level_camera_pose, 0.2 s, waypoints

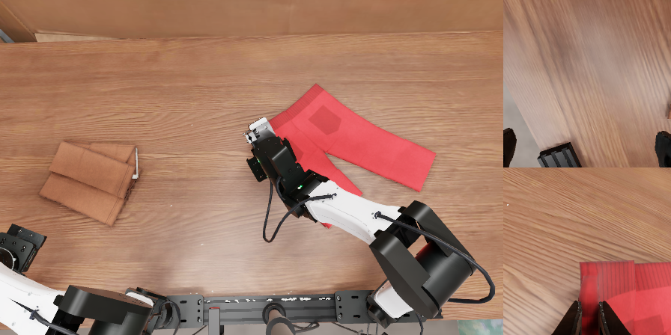R 16 808 342, -30 60 74, 87 -14 47, 9. L -455 736 51, -16 99 6, 34 0 94, 90. Camera 906, 0 94 33, 100 0 0
R504702336470560574587486547009 L386684263484599506534500594090

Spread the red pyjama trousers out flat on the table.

R494711338466572560582491557000
